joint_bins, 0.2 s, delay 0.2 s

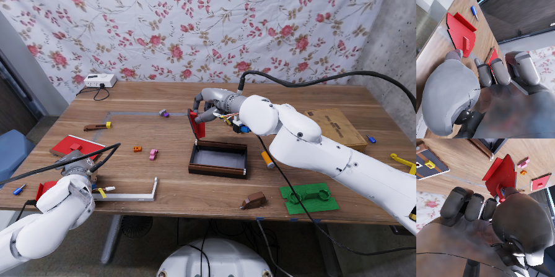R joints -27 -39 -54 -124 -24 -41 19, 539 71 183, 10 54 -84, -99 2 -10, 8, tips -34 -153 231, -36 -169 231, -13 -139 139, 5 -144 129, 24 -149 124. L joints 83 64 18 -123 105 23 -56, 386 468 41, -4 82 -57, 98 14 12, 36, tips -57 145 225, -58 191 226, -25 148 130, -6 153 123, 13 163 111. Camera 39 18 617, 69 2 -73, 1 -100 -1

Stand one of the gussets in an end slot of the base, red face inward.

107 130 137 135 139 146 107 0 128 128 128 128 128 128 128 128 128 128 128 128 128 128 128 128 128 128 128 128 128 128 95 128 128 128 128 128 128 128 128 128 128 128 128 128 128 128
